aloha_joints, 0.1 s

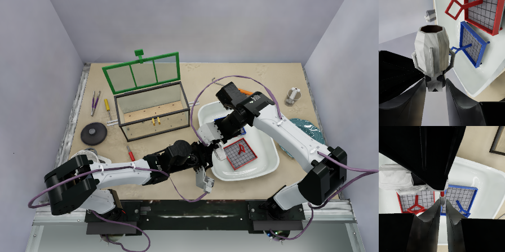R joints 36 86 80 -69 -21 -81, 234 -98 182, -2 42 -91, 87 46 19, 7. L joints -64 81 35 25 4 99, 208 -66 172, 35 -87 -35, 0 37 -93, 28. Camera -150 22 976, 47 0 -88, -1 -100 0
[-1.124, 1.408, 0.614, 0.437, 0.064, 1.731, 0.32, 0.633, 1.506, 1.394, -1.201, -0.363, -1.418, 0.08]

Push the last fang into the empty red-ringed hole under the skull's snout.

[-1.125, 1.407, 0.613, 0.434, 0.063, 1.731, 0.00, 0.635, 1.509, 1.386, -1.202, -0.362, -1.417, 0.00]
